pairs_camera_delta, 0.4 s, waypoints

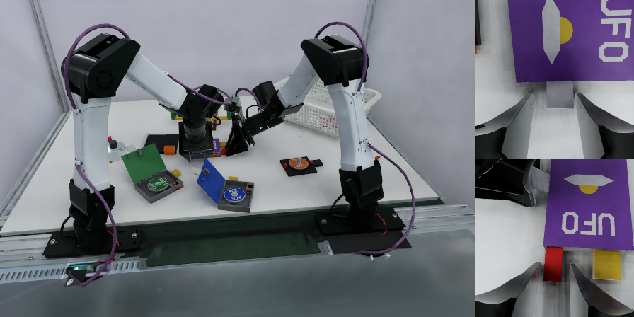R -32 -31 1086, -90 41 16, -10 -55 83, 31. L -124 -6 1056, -8 32 95, 99 -5 10, 45. Camera 607, 0 -83 -56

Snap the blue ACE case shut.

R: position x=-1 y=-17 z=-17 rotation rx=-0.5 ry=-0.7 rz=-0.3 grip=+1 | L: position x=+1 y=-33 z=-18 rotation rx=+1.5 ry=+0.7 rz=-0.1 grip=+1
